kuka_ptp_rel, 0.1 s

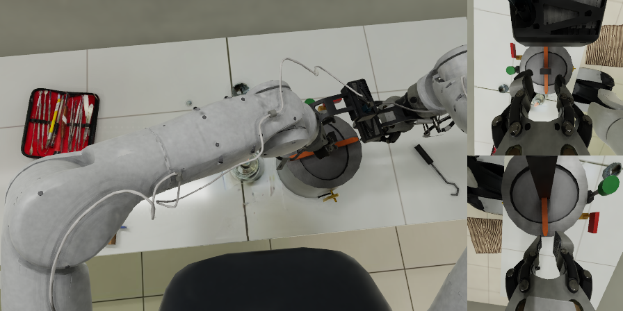R joints 49 -73 -106 -79 -43 -39 -60, 426 -312 183, -9 50 -86, 98 17 0, 23. L joints -37 -96 29 -77 -33 -10 -34, 404 -207 261, 11 -54 -83, -98 -20 0, 39. Camera 188 6 993, 26 -3 -97, -10 -100 0

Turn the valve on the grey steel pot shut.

R: PTP_REL {A1 0.16, A2 0.16, A3 -0.31, A4 0.33, A5 0.86, A6 -0.87, A7 0.14}
R: GRIP(24.0)
L: PTP_REL {A1 -0.59, A2 1.23, A3 0.11, A4 -1.14, A5 0.10, A6 -0.12, A7 0.04}
L: GRIP(39.6)
